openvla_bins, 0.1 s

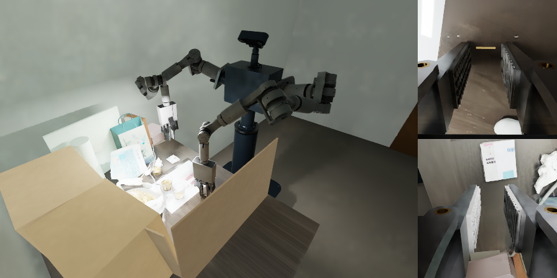R -213 -12 1137, 0 83 56, -77 36 -52, 20. L -19 259 965, 0 83 56, 90 25 -36, 25. Camera 779, 0 -83 -56

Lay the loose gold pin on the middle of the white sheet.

128 128 128 128 128 128 63 128 129 129 128 128 128 85
